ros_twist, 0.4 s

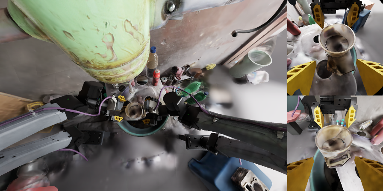R 155 -6 95, 3 87 -49, 100 -4 -1, 92. L 164 127 99, -3 -78 -63, -100 3 2, 93. Camera 64 -13 569, 37 4 -93, 4 -100 -3

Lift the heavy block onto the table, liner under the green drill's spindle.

right_twist: {linear: {x: -0.003, y: 0.030, z: -0.005}, angular: {x: 0.11, y: -0.02, z: 0.00}}
right_gripper: {position: 0.093}
left_twist: {linear: {x: -0.014, y: -0.040, z: -0.012}, angular: {x: -0.47, y: 0.03, z: 0.00}}
left_gripper: {position: 0.093}
